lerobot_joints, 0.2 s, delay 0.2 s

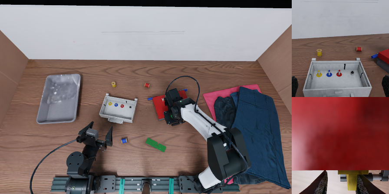R joints 21 103 65 -45 1 4, 317 -133 57, 12 3 -99, 28 -96 0, 28. L joints -2 2 3 -8 15 -1, 235 208 193, 96 -25 -11, -25 -97 5, 91. Camera 41 18 876, 45 -1 -89, 0 -100 1
{"right_j1.pos": 21.1, "right_j2.pos": 102.6, "right_j3.pos": 65.0, "right_j4.pos": -45.3, "right_j5.pos": 0.6, "right_j6.pos": 4.4, "right_grip.pos": 31, "left_j1.pos": -1.6, "left_j2.pos": 1.8, "left_j3.pos": 2.6, "left_j4.pos": -7.7, "left_j5.pos": 14.5, "left_j6.pos": -1.5, "left_grip.pos": 100}

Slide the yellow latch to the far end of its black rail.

{"right_j1.pos": 22.4, "right_j2.pos": 101.5, "right_j3.pos": 64.0, "right_j4.pos": -44.9, "right_j5.pos": 0.5, "right_j6.pos": 6.1, "right_grip.pos": 31, "left_j1.pos": -1.6, "left_j2.pos": 1.8, "left_j3.pos": 2.6, "left_j4.pos": -7.7, "left_j5.pos": 14.5, "left_j6.pos": -1.5, "left_grip.pos": 100}
